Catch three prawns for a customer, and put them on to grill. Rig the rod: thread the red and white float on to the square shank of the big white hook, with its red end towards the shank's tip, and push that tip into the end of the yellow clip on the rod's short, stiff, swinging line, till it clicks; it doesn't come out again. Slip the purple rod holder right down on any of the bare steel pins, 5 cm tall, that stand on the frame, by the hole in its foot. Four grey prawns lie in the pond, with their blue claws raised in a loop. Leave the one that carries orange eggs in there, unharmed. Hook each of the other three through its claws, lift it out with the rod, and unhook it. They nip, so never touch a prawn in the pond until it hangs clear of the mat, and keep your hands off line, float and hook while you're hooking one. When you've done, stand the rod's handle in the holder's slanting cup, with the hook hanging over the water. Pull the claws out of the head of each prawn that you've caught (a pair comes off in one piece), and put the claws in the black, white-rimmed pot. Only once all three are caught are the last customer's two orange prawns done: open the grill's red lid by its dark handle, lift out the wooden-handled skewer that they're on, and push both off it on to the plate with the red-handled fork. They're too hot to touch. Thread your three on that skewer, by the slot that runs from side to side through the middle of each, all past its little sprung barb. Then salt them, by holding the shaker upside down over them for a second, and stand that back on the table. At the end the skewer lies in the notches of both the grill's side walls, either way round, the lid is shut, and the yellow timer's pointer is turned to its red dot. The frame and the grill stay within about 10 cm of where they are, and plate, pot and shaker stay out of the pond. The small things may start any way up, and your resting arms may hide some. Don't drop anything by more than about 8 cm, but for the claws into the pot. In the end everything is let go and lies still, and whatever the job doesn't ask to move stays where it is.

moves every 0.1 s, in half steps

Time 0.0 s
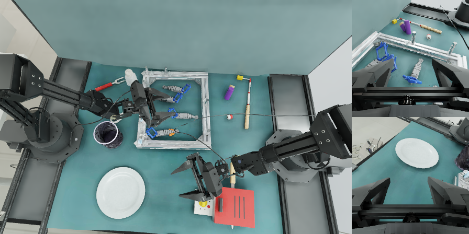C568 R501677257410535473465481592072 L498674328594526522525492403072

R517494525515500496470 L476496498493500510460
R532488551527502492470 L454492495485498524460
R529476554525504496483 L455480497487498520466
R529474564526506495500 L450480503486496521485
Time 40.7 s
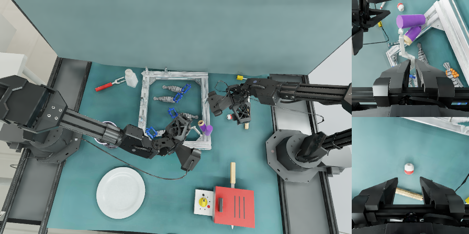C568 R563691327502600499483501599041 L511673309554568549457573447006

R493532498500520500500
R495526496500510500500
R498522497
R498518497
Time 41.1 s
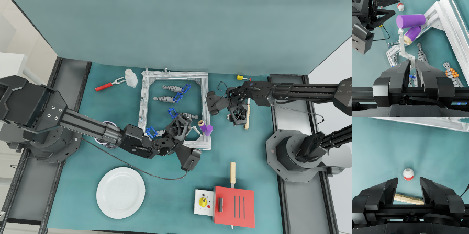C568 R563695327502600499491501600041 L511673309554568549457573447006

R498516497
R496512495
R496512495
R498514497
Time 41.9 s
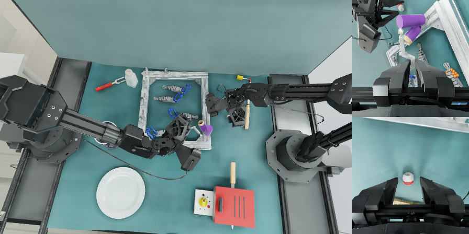C568 R562699327501600499491501600041 L511673309554568549457573447006

R496500495
R499500496
R498500497
R499500496
R496500495
R498500497
R499500496
R498500497
R498500497
R498500494
R499500496
R496498495
R498500497
R496498495
R498498497
R498498497
R496500495
R499500496
R498498497
R496498495500498500466
R496498495500498500466
R498498497500498500479
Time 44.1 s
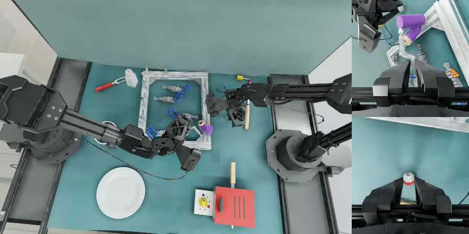C568 R563699327502600499491501600019 L511673309554568549457573447006

R498498497500498500489
R498500497500498500489
R498498497500496500489
R498498497
R498498497
R498498497
R496498498
hold
R496498498
R496498498
R496498498
R498500497
R496500498
R496500498
R496498498
R496498498
hold
R496498498
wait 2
R496498498
hold
R496498498
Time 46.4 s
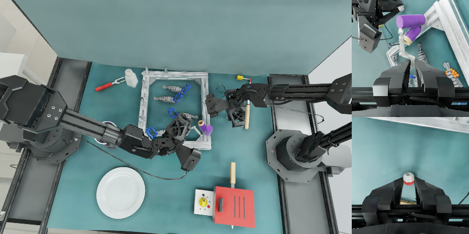C568 R562699327502600499490501599019 L511673309554568549457573447006

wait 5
R498470501 L499514486488504501495
R498440501 L497532470474508502495
R494432502503498500490 L497534470474508502495
R483428498515488496490 L492536466467508500495
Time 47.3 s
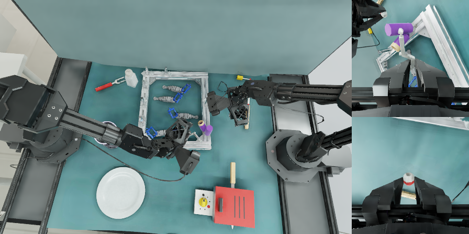C568 R563691326504600499489501599019 L511678304556574538454565440006

R476422491524480492490 L492538460462508499495
R469424486530474487490 L495534454455508497495
R469432486532472486490 L495528451454508495495
R467440487532472486490 L498516454454506490495
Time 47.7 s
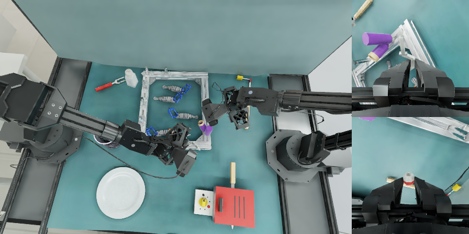C568 R559680323511598516473487595019 L511685295559580515452549427006

R467440490533472487490 L500508454455504487495
R467442487535472486490 L505498461455500484495
R467444487535472486490 L506490462455500481495
R466444486533472487490 L511480471456496478495
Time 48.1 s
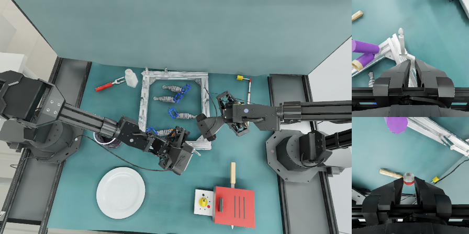C568 R555671320516591537454473585019 L512685286566575493454533417006

R467446487533472487490 L511474479457494477495
R466448486533474487490 L515466486459490473495
R466450486533474484490 L514464492461490472495
R466452486533474484490 L515456503464486470495
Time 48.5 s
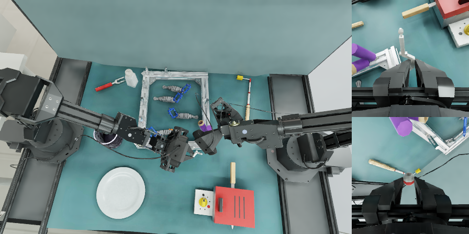C568 R550662318516581556437464569019 L515681282577561480462518409006

R466454486533472484490 L515452513467484467495
R466454486533472484490 L515448523469480466495
R465454484535472486490 L514448535472478466495
R465454484535472486490 L511444544474474467495
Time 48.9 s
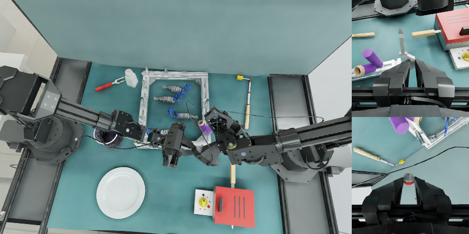C568 R546655315512567573423460549019 L519673284589541480475507403006

R464454482533472484490 L507446555477472467495
R464454482533472484490 L503462540485482477495
R465456481535472486490 L498484524494490489495
R464456480535472486490 L496494511
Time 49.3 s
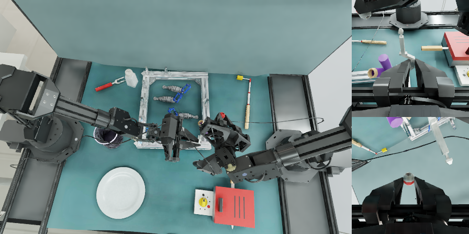C568 R540648311504551586412462527019 L521668289595529486485501401006

R463458478535472486490 L496496508
R464458480535472486490 L496496505
R466460478535472486490 L496498505
R466460478535472486490 L496496505
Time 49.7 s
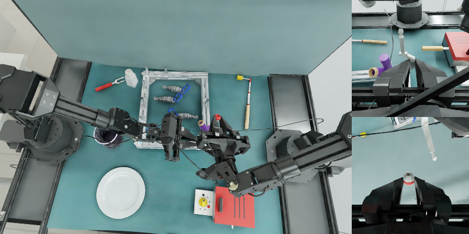C568 R535641307492535593405468504019 L521668289595529486485501401006

R467460477535472486490 L496498505
R469464479533472484490 L496498505
R470468477535470483490 L495496504
R470470480536470485490 L496496505
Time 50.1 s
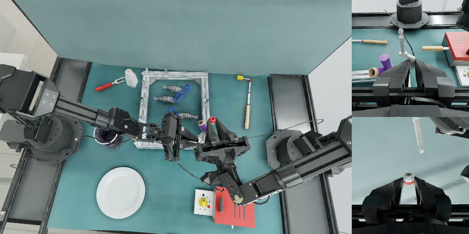C568 R529635303478519596404479482019 L521668289595529486485501401006

R470472477536470485490 L495498504
R469474476536472485490 L496498505
R470478477532474486490 L496498505
R478484484523480490490 L496498505
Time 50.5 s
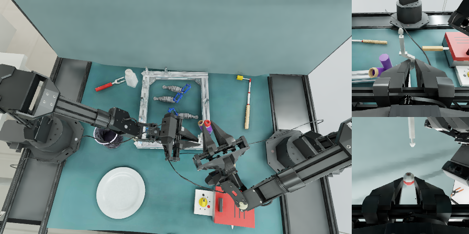C568 R524631300464505593407493465019 L521668289595529486485501401006

R486498491515488493490 L496496505
R491508494510492497490 L496498505
R494514495509494498490 L496498505
R494514495507496500490 L498498504
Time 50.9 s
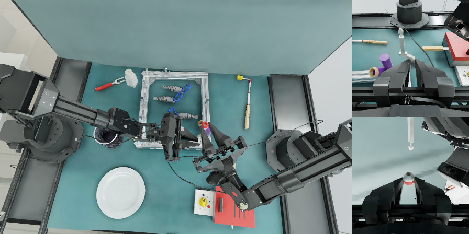C568 R523633299460502592408497460019 L521668289595529486485502401006

R494514495507496500490
R494514495507494500490
R495510496506496501490
R496504495
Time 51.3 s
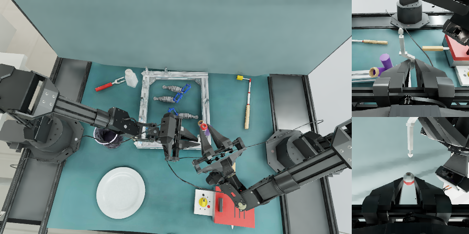C568 R523635298459501591409498459019 L520668289595529486485502401006

R498500497
R498498497
hold
hold
hold
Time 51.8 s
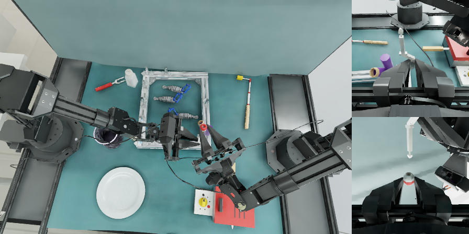C568 R522635298459500591409498459019 L520667290595528487485502401006

hold
hold
hold
hold
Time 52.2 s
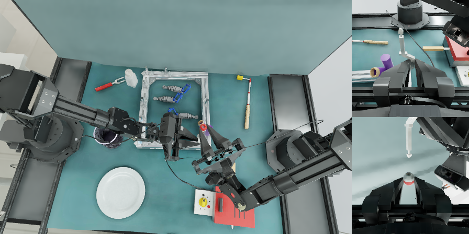C568 R522635298459499591409498458019 L520667290595528487486502401006

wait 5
R498510501
R498516501
R498520501499500498490
R498512501
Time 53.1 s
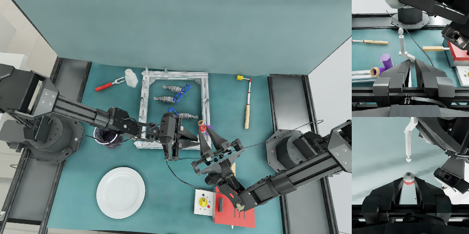C568 R522637298458499591409498458019 L520667290595528487486502401006

R500512500
R501516502
R501520502
R500520500496500498490
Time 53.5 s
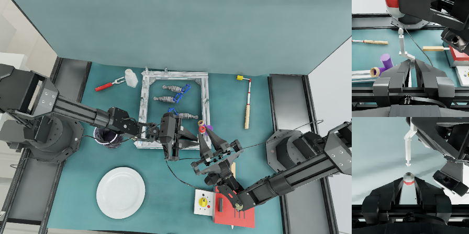C568 R522639298458499591409498458019 L520667290595528487486502401006

R500512500
R501508502
R501504502
hold
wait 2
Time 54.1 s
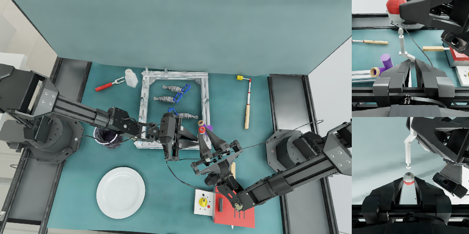C568 R522640298458500591409498458019 L520667290595528487486502401006

hold
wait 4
L502496499499500498495
L503490500498500494495
L503486500498500491495
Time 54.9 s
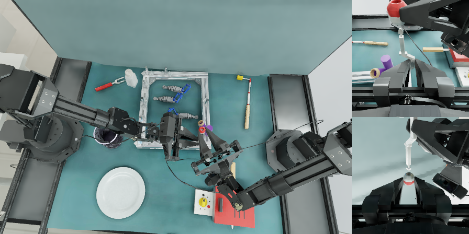C568 R522641298458500591409498458019 L521666290595527487486502401006

L504482499500500490495
L504484499500500493495
L503486500500500493495
R500498503 L504484499498500491495
